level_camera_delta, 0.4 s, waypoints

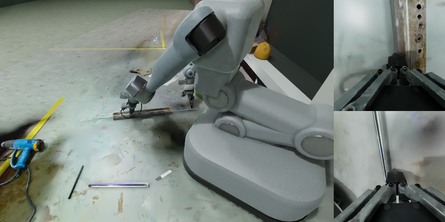R 205 858 1091, 13 96 -26, -10 28 96, 0. L -274 859 968, -23 96 14, -5 -16 99, 0. Camera 877, 0 63 77, 100 0 0

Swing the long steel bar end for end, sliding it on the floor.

R503499482491494498500 L501494510504497499500
